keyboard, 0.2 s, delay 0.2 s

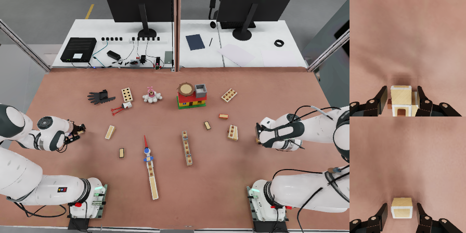R 587 1027 323, 1 100 1, 5 -1 100, 51. L -687 1016 383, -12 97 22, -88 0 -47, 51. Camera 1046, -1 90 44, 100 1 0

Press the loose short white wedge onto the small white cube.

L> d1 r1
